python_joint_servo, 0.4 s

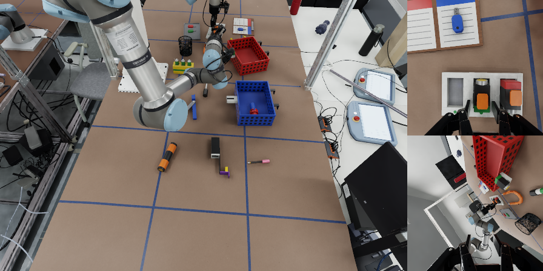R joints 32 -52 76 14 112 144, 419 43 300, 5 99 -16, -57 -10 -81, 55. L joints -45 -86 -98 -123 -119 -48, 397 536 31, 0 0 -100, -15 -99 0, 52. Camera 416 -1124 1014, -3 58 -82, 100 6 1
right.servo_j([0.562, -0.905, 1.331, 0.242, 1.961, 2.506])
right.gripper.move(0.055)
left.servo_j([-0.784, -1.498, -1.712, -2.147, -2.084, -0.835])
left.gripper.move(0.052)

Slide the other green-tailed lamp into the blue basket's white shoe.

right.gripper.move(0.056)
left.servo_j([-0.782, -1.503, -1.705, -2.154, -2.083, -0.837])
